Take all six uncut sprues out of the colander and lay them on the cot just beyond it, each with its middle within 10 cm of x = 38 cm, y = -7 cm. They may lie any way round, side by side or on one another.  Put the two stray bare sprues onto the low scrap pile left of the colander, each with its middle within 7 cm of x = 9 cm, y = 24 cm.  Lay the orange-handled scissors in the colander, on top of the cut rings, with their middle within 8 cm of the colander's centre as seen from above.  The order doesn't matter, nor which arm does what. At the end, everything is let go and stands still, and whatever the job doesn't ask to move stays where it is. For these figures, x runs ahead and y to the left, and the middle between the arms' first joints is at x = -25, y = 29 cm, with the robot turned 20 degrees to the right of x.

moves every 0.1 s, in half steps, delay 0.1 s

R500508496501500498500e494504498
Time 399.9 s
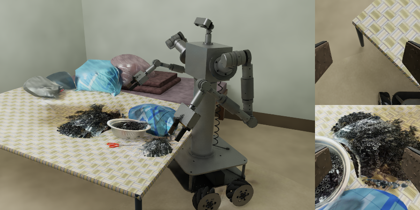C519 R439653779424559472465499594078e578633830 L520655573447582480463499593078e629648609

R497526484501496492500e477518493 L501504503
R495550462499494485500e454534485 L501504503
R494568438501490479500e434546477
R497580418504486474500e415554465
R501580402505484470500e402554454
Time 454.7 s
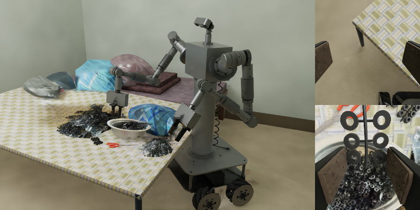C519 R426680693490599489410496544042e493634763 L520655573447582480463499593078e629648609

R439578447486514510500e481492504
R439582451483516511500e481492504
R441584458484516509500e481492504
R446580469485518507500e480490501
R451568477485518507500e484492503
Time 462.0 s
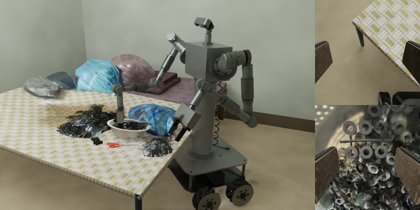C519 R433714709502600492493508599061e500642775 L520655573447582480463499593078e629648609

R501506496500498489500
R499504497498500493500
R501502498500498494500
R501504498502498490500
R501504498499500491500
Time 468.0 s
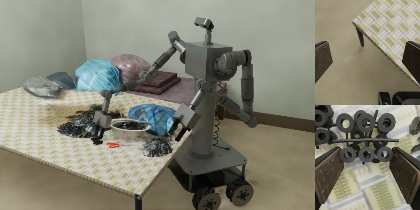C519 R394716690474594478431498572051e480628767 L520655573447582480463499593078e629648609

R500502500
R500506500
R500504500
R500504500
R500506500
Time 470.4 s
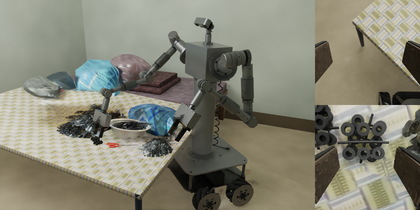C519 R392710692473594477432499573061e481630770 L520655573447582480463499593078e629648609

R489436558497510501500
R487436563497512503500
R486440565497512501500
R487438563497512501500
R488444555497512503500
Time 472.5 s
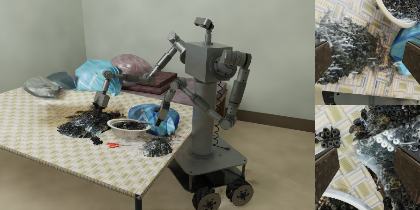C519 R387686715466592478445500583061e484637783 L501676674472589536515467593078e593650608

L602584659483538472500e395476518
L603592607474532477500e402472521
L593596559468524482500e413470520
L576592520467518485500e423468522
L556584493468512490500e436470521
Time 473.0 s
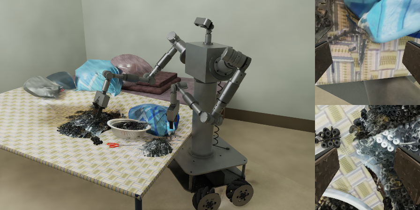C519 R387686715466592478445500583061e484637783 L528701706504598520535480592078e568644612

L536568479472506494500e451474518
L521546478480504497500e465480514
L510526485487502499500e479488509
L502508494e492496505
hold
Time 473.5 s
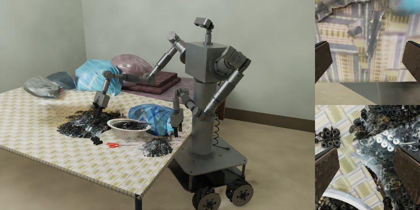C519 R387686715466592478445500583061e484637783 L536715702509600500539496592078e557639616

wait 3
L500502500498500499495
L502504501498500499495
L504504501500500500492
L502502501500498500492
L500502500500498500492
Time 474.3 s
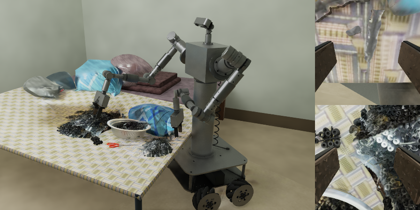C519 R387686715466592478445500583061e484637783 L536715703509600499538497592067e557639616

L502504501500500500492
L504504501501500498492
L502502501501500498492e491494495
L500502500500500500492e489494494
L500504500499500502492
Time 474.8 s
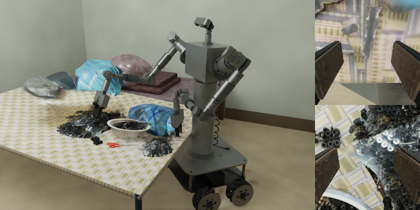C519 R387686715466592478445500583061e484637783 L537716703510599500538496592050e556639616

L503504499500498500492
L504502501500498500492
L502502501500500500492
L502504501500500500493
L502504501
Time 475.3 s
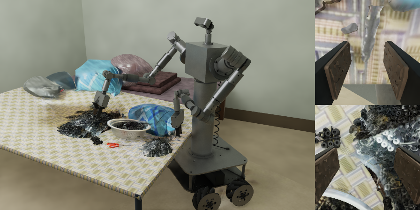C519 R387686715466592478445500583061e484637783 L537717703510600500537497593033e556639616

hold
L502502501
L500504500e491494496
L500504500e489494496
hold
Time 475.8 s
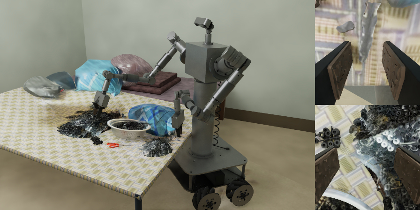C519 R387686715466592478445500583061e484637783 L538718703510600500537496593032e556638616

L501504498
L500504500
L500504500
hold
L500504500
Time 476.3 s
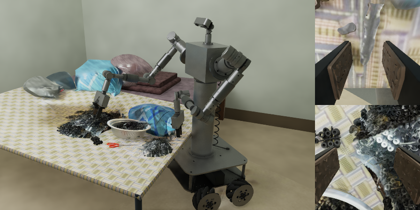C519 R387686715466592478445500583061e484637783 L537718703510600500537497593032e555638616

L502504501
L502504501
hold
L500502500e491494496
L500504500e491494496
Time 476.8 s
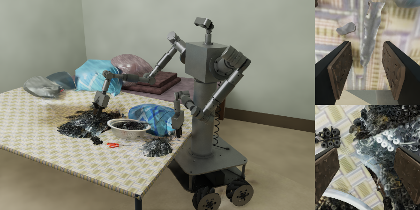C519 R387686715466592478445500583061e484637783 L538719703510600500537497593032e555638616

L500504500
L500500500
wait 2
L500498500
L500496500
hold
L500498500500500500495
L500498500500500500495
L500500500500500500492
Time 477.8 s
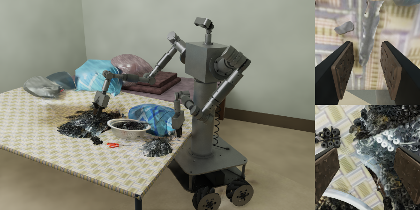C519 R387686715466592478445500583061e484637783 L538719703510600500537496593028e554637616

L500500500500500500492
L500500500500500500492
L500500500500500500492
L500500500500500500493
L500500500500500500494
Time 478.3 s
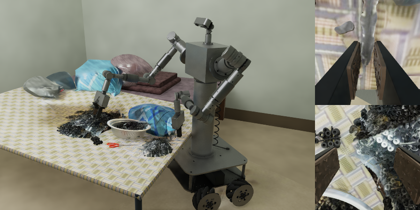C519 R387686715466592478445500583061e484637783 L538719703510600500537496593012e554637616

L500498500500500500495
L500500500500500500495
L500500500500500500495
L500500500500500500506
L496476494
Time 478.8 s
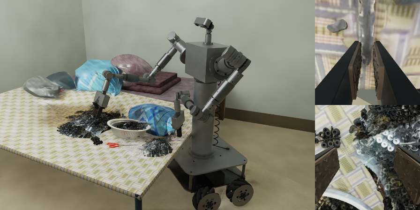C519 R387686715466592478445500583061e484637783 L538719703510600500537496593011e554637615

L490452486
L470442465
L454440446
L443442436
L443444431
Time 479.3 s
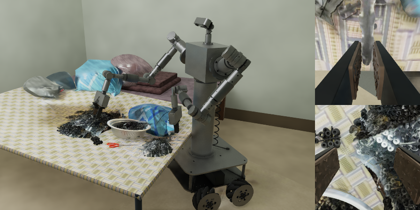C519 R387686715466592478445500583061e484637783 L531706694510600500537496593011e550635608

L449450438
L454458446
L475478471
L494494493
hold
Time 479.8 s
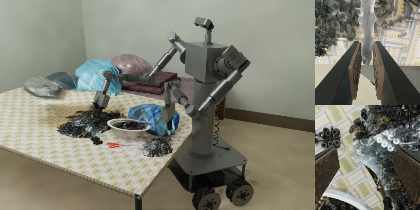C519 R387686715466592478445500583061e484637783 L520696681509600499537497593011e547630598

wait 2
L485506490e503502499
L447520459e516508487
L413536420e529516475
L407548390e536518467
L427548387e536518467
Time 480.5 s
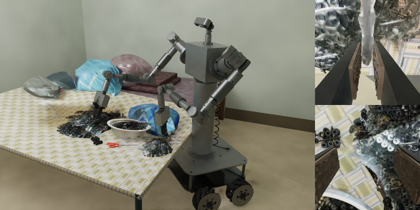C519 R387686715466592478445500583061e484637783 L507701670509600500539497592011e550632595

L458534420e526512478
L487514467e512506492
L498502495
hold
hold
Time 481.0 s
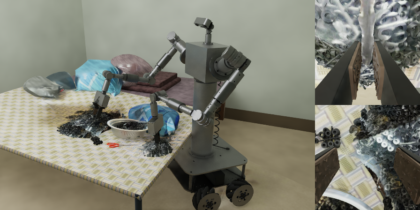C519 R387686715466592478445500583061e484637783 L499707656509600499537497593011e555634591

hold
L500502500
L500504500
L500504500
hold
L500504500
L500506500
L500504500
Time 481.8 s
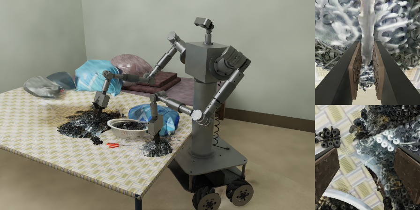C519 R387686715466592478445500583061e484637783 L499708656509600500537497593011e555634591

hold
L500504500
L500506500
L500504500
hold
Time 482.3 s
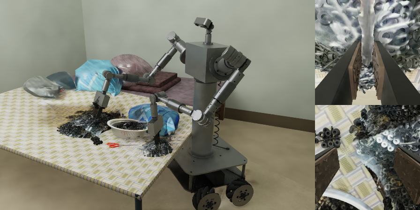C519 R387686715466592478445500583061e484637783 L499709656509600500537497593011e555635591

L500504500
L500506500
L502504501
hold
L500504500
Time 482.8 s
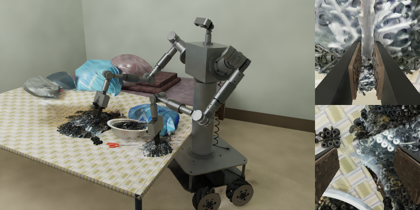C519 R387686715466592478445500583061e484637783 L499710656509600500537497593011e555635591

L500504500
L500500500
hold
hold
hold
L500502500500500500514
L500502500500500500514
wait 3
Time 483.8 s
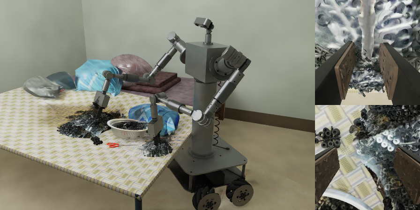C519 R387686715466592478445500583061e484637783 L499710656509600500537497593025e555635592

hold
L503482503
L503466508
L510458523505510491540
L516452536510520485540
L517456541515522484525
L518466543515522484505
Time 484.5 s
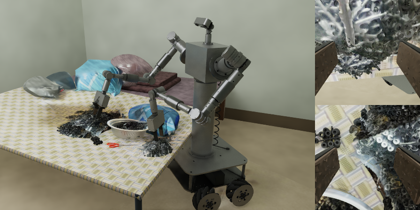C519 R387686715466592478445500583061e484637783 L502701662517598504546489588066e552633593

L510482525507512492500
L502494507
hold
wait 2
L508508518504506495500e493498512
L529528569515522484500e483496540
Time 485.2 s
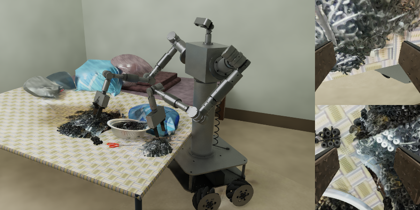C519 R387686715466592478445500583061e484637783 L504698667523597507552481583069e548632598

L553542621527536474500e470490574
L567544645535540470500e467486592
L568538643533536474500e472482596
L555526619529526481500e481482585
L534512575519514490500e490488554
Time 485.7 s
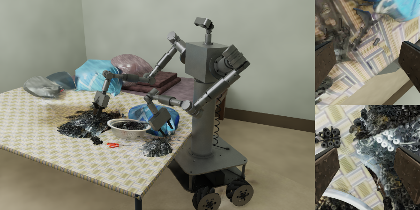C519 R387686715466592478445500583061e484637783 L521708702551583522567446551069e542629616

L511504528506504496500e497494520
L500500504
hold
hold
hold
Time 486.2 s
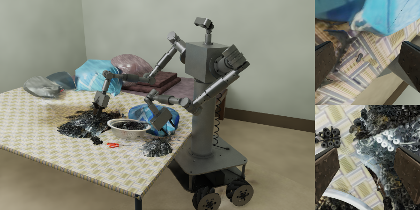C519 R387686715466592478445500583061e484637783 L522709705552582523567444549069e541627621

L500502500
L500504500
L500504500
L500504500
L500504500
L500504500
L500504500e492492493
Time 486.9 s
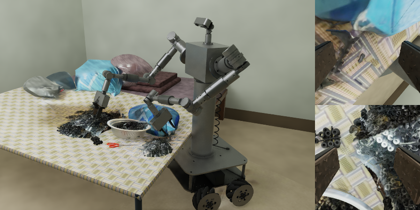C519 R387686715466592478445500583061e484637783 L522710705552582523567444549069e541627621

L500504500501502503500e490492492
L499504497
L499504497
L500504500
hold
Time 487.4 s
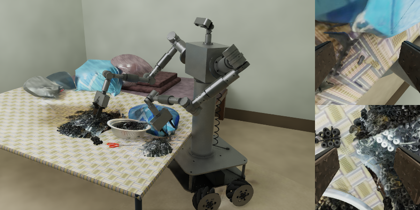C519 R387686715466592478445500583061e484637783 L522711705552582524568444548069e540626621

L500504500
L498506499
L500506500e493492497
Le491490496
hold
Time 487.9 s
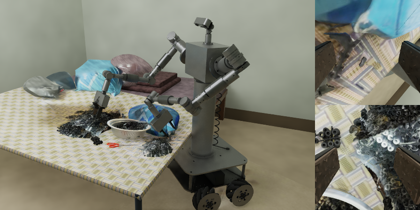C519 R387686715466592478445500583061e484637783 L522712705552582524567444548069e540626621

L498504499
L498506499
hold
L500502500
L500504500
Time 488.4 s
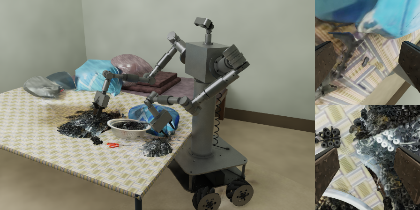C519 R387686715466592478445500583061e484637783 L522713705552582523568444548069e539625621

L500504500
hold
L500502500e493492497
L500504500e490490498
L500506500
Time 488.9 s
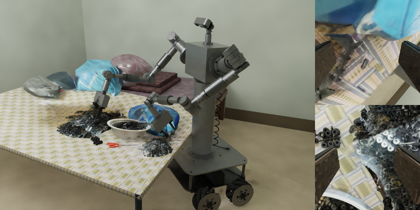C519 R387686715466592478445500583061e484637783 L522714705552582524568444548069e539625621

hold
L500502500
L500504500
L498506499
L500500500
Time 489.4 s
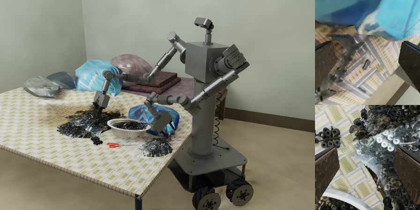C519 R387686715466592478445500583061e484637783 L522715705552582524567443548069e538624621

L500500500
hold
L500500500
L500498500
hold
L502500501
L504500500
L506500500
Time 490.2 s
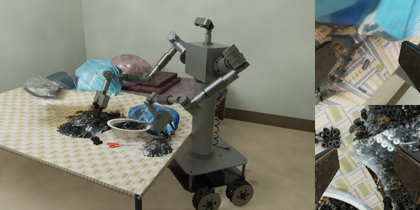C519 R387686715466592478445500583061e484637783 L522715705552582523568444548069e538624621

L506500500
L508500501
L508500501
L510500502
L512500502
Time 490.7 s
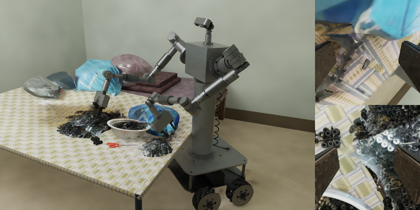C519 R387686715466592478445500583061e484637783 L524714705551583524568444547069e539625620

L513500501
L513498501e495496492
L513498501e495494492
L511500500
L510500502
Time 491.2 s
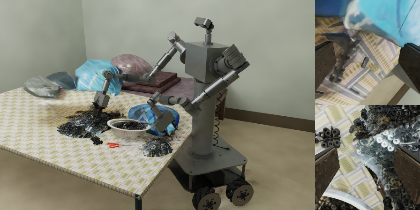C519 R387686715466592478445500583061e484637783 L526714706551583524568444547069e539625618

L512500502
L508500501
L506500500
L508500501
L508500501
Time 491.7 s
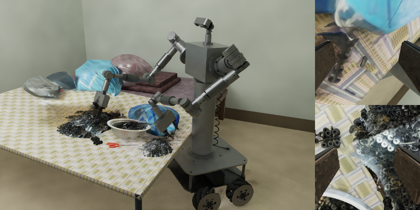C519 R387686715466592478445500583061e484637783 L529714706551583524568444547069e539626617

L506500500
L506500500
L506500500
L506500500
L506500500
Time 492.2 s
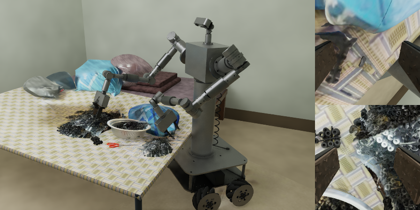C519 R387686715466592478445500583061e484637783 L530714706551583524568444547069e540626616

L506500500
L506500500
L504500500
L504500500
L506500502
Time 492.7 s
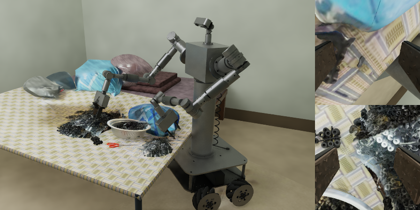C519 R387686715466592478445500583061e484637783 L532714707551582524568444547069e540627616

L506500502
L504500500e494494498
L504500500e495494496
L504500500
hold
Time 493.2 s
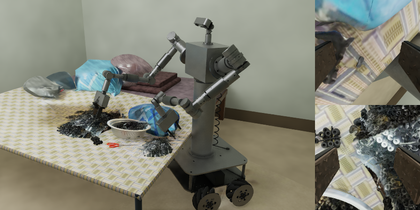C519 R387686715466592478445500583061e484637783 L533714707551582524568444547069e540626615

hold
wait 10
L498494495494502511500
L495490490488502519500
L492488486488504521500
L491488484487504523500
